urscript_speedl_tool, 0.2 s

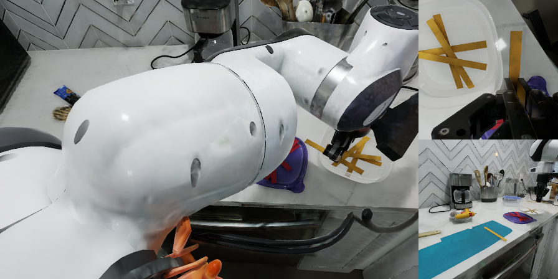R 214 589 349, 0 100 0, -67 0 -74, 11. Camera 702, -10 81 57, 99 12 0

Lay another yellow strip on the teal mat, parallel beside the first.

speedl(in_tool([-0.001, 0.002, 0.000, 0.00, 0.00, 0.00]), a=5)
rq_move(255)
